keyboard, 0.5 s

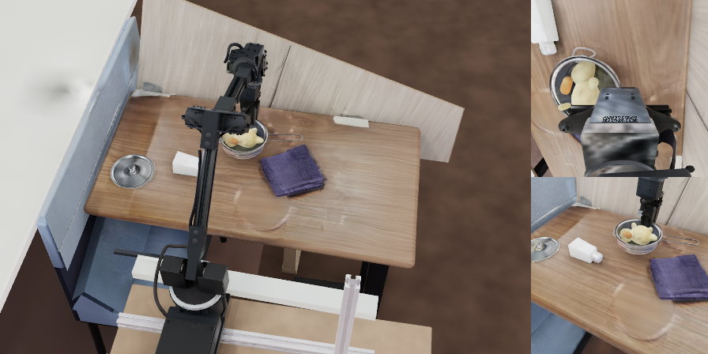R -31 1118 1071, -6 99 -16, 32 17 93, 8. Camera 1176, 0 77 63, 100 0 0

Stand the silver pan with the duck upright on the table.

> a4 f14 w8 k1 x8
